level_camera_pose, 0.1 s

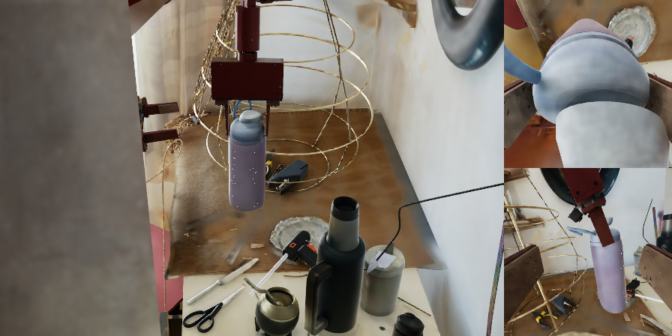R -165 802 1337, 99 -13 3, 5 17 -98, 74. L -10 805 1309, -1 97 -25, 100 0 -4, 71. Camera 1084, 0 57 82, 100 0 0
R459701584599487503505517402074 L498701577499597475600500496071

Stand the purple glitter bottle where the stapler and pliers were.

R459701584599488503505517402074 L494707579499596473600500494030
